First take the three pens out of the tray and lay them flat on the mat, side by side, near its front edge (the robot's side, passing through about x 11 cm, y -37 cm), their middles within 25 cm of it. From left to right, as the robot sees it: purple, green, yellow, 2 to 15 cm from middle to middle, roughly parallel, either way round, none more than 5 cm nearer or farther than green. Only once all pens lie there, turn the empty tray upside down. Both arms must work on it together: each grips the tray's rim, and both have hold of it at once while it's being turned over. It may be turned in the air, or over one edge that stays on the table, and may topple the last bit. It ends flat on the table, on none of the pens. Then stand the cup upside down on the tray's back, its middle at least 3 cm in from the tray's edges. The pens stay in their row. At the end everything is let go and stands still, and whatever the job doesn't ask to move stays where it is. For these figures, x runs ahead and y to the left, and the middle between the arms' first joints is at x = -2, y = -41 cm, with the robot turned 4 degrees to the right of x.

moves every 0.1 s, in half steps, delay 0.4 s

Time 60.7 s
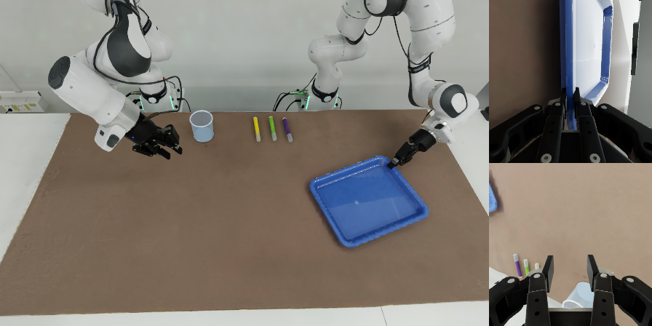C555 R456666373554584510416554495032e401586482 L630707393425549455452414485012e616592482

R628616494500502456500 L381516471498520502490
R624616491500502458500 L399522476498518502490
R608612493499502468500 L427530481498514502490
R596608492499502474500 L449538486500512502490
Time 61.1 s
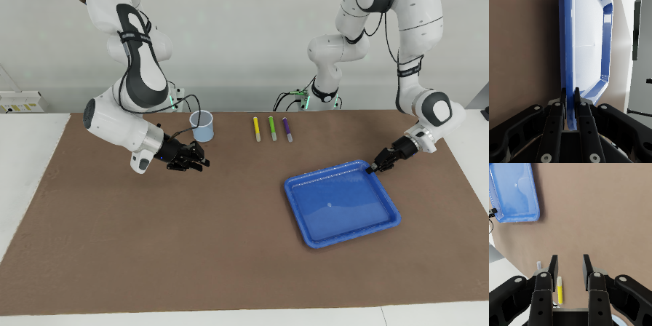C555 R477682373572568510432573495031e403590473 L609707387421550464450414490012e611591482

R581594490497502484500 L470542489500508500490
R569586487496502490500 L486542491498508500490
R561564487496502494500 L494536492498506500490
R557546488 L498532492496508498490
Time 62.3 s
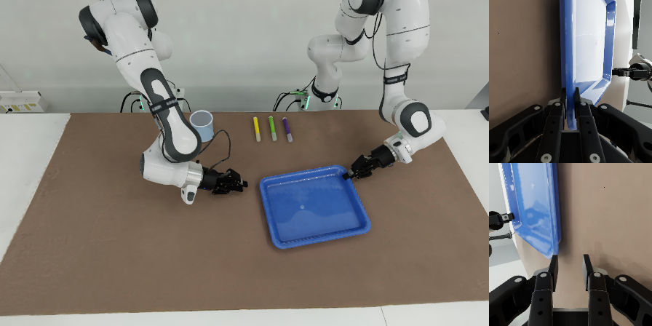C555 R503710374586551511449586496031e410604453 L593709383418549469451413492012e607592479

R514510493 L498514498
R514510493 L498506500
R512510495
R510508496
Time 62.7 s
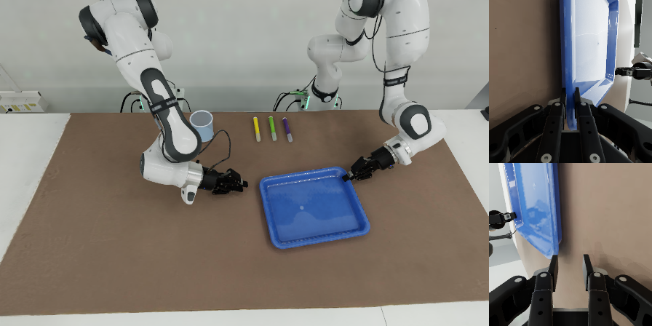C555 R503710374586551511450586496031e410604453 L593712382418550470450414494013e607593477

R504506498 L498496502
R502502498 L498496502
L498496502
L498498502
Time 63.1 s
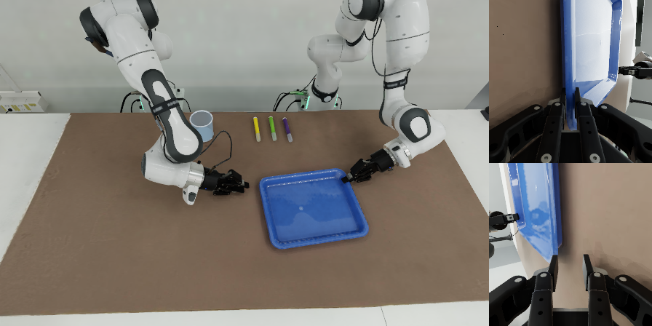C555 R505711373586550509450586496031e410605452 L593713382418550471450414494013e607594475

R498496500 L498498502
R498496500 L498498502
R498496502
hold
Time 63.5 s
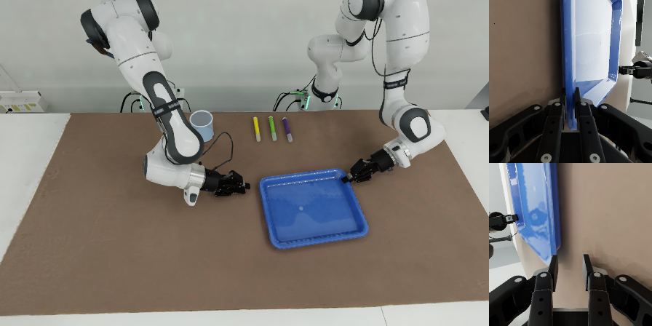C555 R505712373586550509450587495031e411606452 L593713382418549471450414495013e607594475

hold
R498498502
R498498502
hold
R498498502
R504498498500498500500
R510498492500496500500
R527498485500492500500
R541502480502488502500
R549508486504488502500
R550514494506490504500
R544516502506492504500
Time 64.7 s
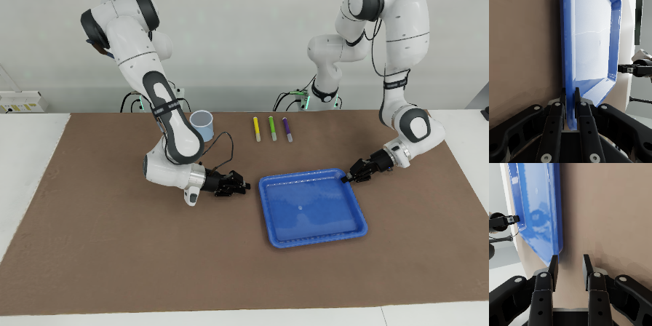C555 R506711372586550509451587495031e411606451 L592713382418549471450413495013e607594475

R536514506506494506500
R532512505506496506500
R528510505504496506500
R520508503504496506500
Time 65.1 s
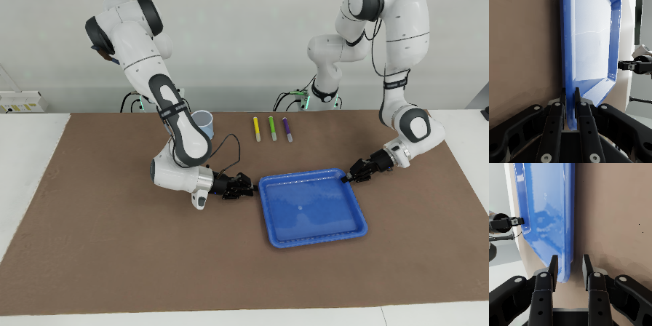C555 R514710370587548511452588492031e414609449 L592713382418549471450413495013e607594475

R516508503504498506500
R514510503506498508500
R516510503506498508500
R514510503504498506500
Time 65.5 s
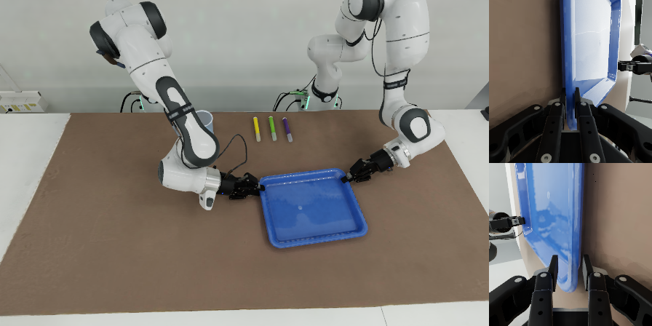C555 R519711371587548512453588492031e416611448 L592713382418549471450413495013e607594475

R514510503504498506500
R516508505504496506500
R512508505504496506469
R510506502504498506469
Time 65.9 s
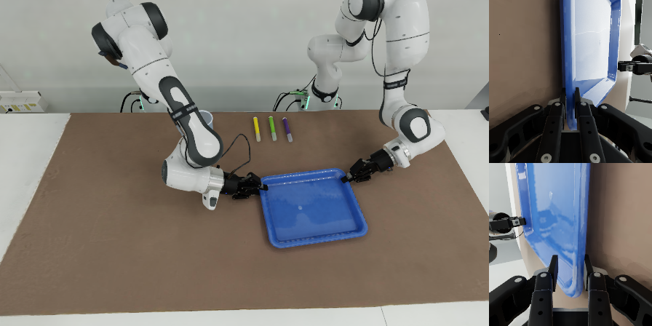C555 R521711371587548512453588492031e417612448 L592713382418549471451413495013e607594475

R508504502504498506470
R510498506506496504485 L494500502
R510496508506496504488 L494502502
R510496508506496504488 L494502502
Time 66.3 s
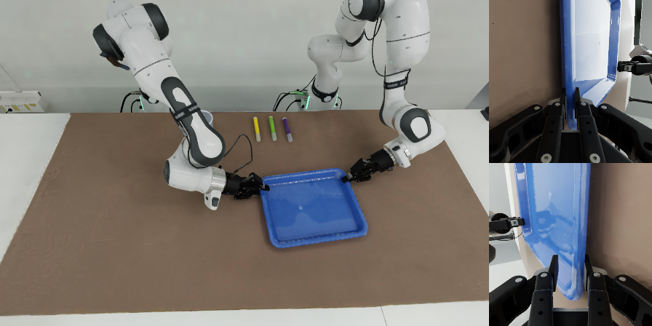C555 R522712370587549511452587492016e418612448 L593713382418548471451413495013e607594475

R510496508506496504488 L494502502
R510496508506496504490 L494502502
R510496508506496504490 L494502502
R510496508504496504490 L494502502
R510498508 L494502502
R510500508 L492502502
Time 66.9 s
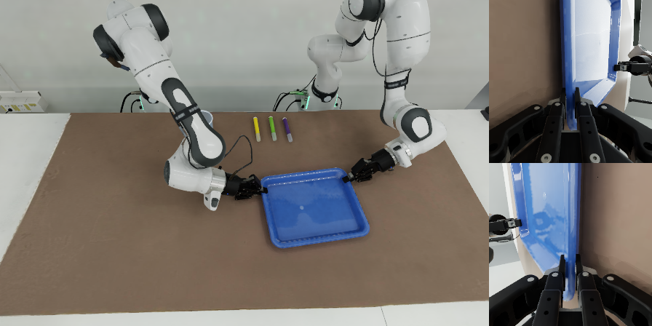C555 R522712370586549511451587492013e418612448 L593713382418548471451413495013e608594475

R510500508 L492502502
R510500508 L492502502
R510500508 L492502502
R508500510 L492502502
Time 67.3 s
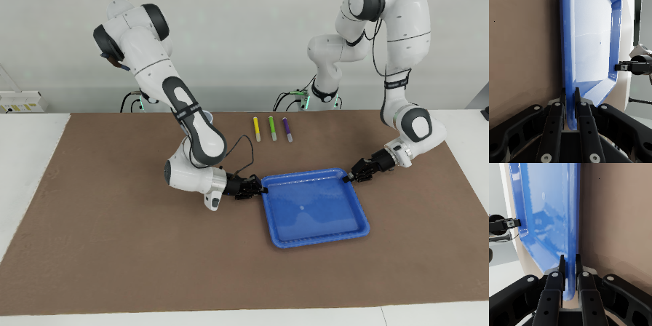C555 R522712370585551512450586493013e418612448 L594713382418548471451413495013e608594475

R508502510 L492502502
R508502510 L492502502
R510502510 L492500502
R510502510 L492500502
R510500510 L492500502
R510500510 L492500502
R510500510 L492500502
R510500510 L492500502
R506492508508496500490 L496492502504502500490
R502482504512496501490 L498482502510502500490
R502456510528498501490 L498456508526502503490
R501432514540498504490 L496428510540502506490
R501402522556500504490 L495396520556502508490
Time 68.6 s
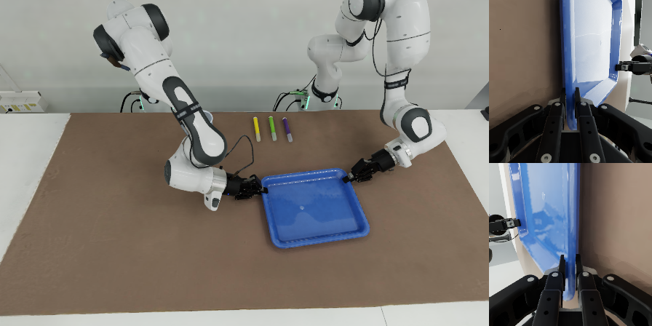C555 R522712370585551512449586493013e418612447 L594713382418549471451413495013e608594475

R499380532564500507490 L495374530566500511490
R498370544570500507490 L492364542569500513490
R496364552570500509490 L492362548571500513490
R496370556572502509490 L492368552573500513490
